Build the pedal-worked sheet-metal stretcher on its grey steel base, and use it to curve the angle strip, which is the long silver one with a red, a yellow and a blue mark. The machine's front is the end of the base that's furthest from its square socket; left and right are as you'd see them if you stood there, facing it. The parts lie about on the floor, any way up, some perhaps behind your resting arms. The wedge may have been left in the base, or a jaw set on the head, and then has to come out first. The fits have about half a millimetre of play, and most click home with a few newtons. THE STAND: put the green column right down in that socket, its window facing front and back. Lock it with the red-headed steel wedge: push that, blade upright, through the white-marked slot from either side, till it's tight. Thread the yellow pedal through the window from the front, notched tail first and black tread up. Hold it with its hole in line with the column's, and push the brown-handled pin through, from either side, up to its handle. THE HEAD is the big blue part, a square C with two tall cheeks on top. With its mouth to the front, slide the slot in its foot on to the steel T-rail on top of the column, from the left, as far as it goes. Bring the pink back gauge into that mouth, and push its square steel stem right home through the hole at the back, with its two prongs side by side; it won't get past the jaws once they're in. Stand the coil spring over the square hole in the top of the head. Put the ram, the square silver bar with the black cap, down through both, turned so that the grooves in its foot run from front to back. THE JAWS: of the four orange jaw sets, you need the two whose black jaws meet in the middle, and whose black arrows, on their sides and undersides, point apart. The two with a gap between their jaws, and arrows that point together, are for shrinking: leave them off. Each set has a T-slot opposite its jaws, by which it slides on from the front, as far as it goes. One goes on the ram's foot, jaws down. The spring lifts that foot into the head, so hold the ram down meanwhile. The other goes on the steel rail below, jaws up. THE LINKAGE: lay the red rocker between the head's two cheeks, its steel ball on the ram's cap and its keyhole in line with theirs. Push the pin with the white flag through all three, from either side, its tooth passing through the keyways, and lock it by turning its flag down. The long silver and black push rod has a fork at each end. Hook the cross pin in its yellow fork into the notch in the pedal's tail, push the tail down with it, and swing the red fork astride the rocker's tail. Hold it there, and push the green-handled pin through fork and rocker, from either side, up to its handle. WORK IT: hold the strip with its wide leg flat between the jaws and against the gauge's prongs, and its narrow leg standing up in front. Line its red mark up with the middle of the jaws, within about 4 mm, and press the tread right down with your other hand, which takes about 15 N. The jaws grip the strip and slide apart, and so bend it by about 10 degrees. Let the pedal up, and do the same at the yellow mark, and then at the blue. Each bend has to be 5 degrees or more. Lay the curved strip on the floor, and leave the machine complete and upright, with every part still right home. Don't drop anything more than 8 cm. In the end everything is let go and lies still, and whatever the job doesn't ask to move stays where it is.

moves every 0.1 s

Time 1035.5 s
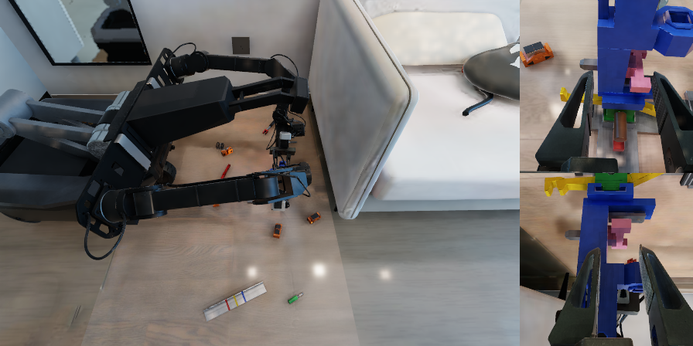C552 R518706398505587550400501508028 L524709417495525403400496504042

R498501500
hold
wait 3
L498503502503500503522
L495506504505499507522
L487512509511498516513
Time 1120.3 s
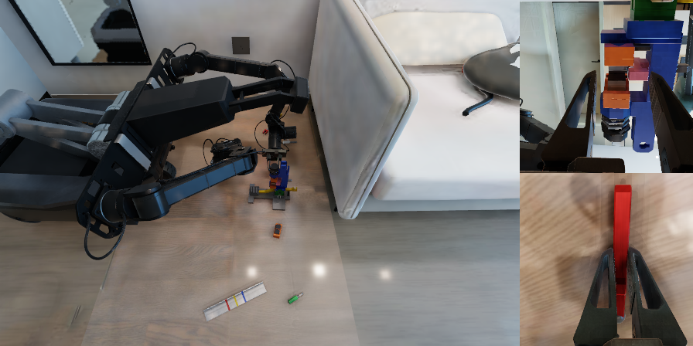C552 R461743441504598521594503466010 L516718423495526404600498494037

R500495500
R500489500
R504473500501505501491
R510460500502510501491
R519456503504518502491
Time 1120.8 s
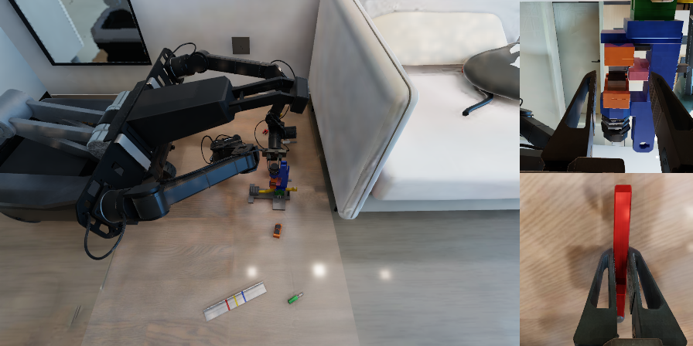C552 R462735440504598521590506457010 L516718423495526404600498494037

R523462502505524503491
R525467498506528504491 L500499500501502496493
R525467496506530505491 L500499500501504492493
R525466496507531505491 L499497501503508483495
R525465495508531506491 L499496501504512474500
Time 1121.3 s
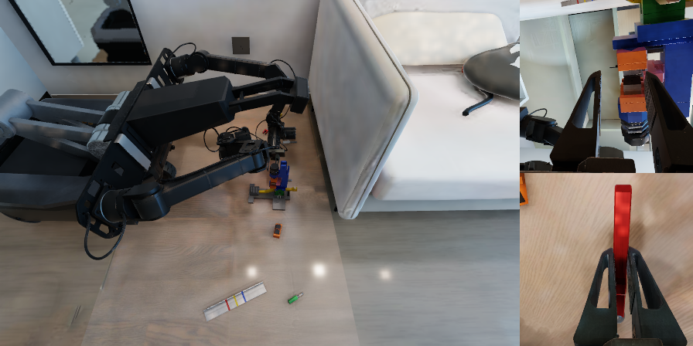C552 R473721438509596527555518419010 L513720424491531405597481484030

R523467493508531507491 L500492502503515471500
R522467492508531507491 L499489501502516471500
R520470490508528507491 L498489502501516473500
R519474489508526507491 L496488503500517474500
R524480482508529508491 L496489502499517476500
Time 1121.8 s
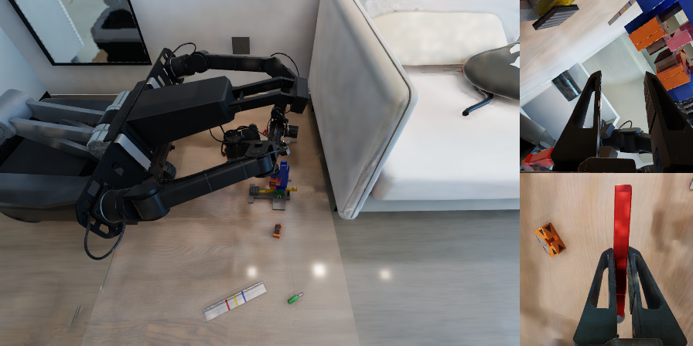C552 R482709433513593534504534406010 L511716426480539410567439459030

R527483476509532509491 L496488501498516478500
R528492471507527507491 L490484496496520475500
R525502468505521506491 L484479493495524471500
R516504476503514504491 L485478490493521477500
R510501483502508502491 L488479491493516484500
